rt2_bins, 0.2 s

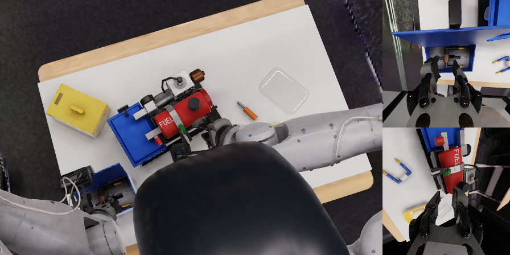R 339 -71 186, 46 29 -84, 87 2 49, 28. L 251 215 110, 41 3 -91, 9 -100 0, 29. Camera 140 21 1270, 19 -6 -98, -29 -96 0

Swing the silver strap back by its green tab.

0 127 138 131 128 119 144 195 133 128 148 131 131 115 200
